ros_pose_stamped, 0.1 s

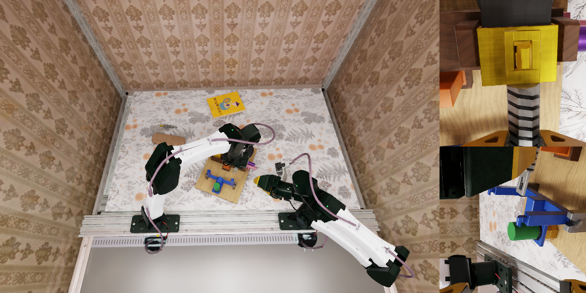R 117 -116 154, 40 84 -38, 2 -42 -91, 47. L 216 -42 114, 4 -12 -99, -39 -91 9, 14. Camera -169 16 958, 49 2 -87, -1 -100 -3
right_pose: {position: {x: 0.1170, y: -0.1164, z: 0.1544}, orientation: {x: -0.824, y: 0.101, z: -0.178, w: 0.529}}
right_gripper: {position: 0.0470}
left_pose: {position: {x: 0.2163, y: -0.0415, z: 0.1139}, orientation: {x: 0.978, y: -0.199, z: 0.033, w: 0.055}}
left_gripper: {position: 0.0139}

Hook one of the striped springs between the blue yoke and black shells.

right_pose: {position: {x: 0.1169, y: -0.1163, z: 0.1547}, orientation: {x: -0.824, y: 0.101, z: -0.178, w: 0.529}}
right_gripper: {position: 0.0476}
left_pose: {position: {x: 0.2163, y: -0.0423, z: 0.1111}, orientation: {x: 0.978, y: -0.196, z: 0.034, w: 0.055}}
left_gripper: {position: 0.0000}
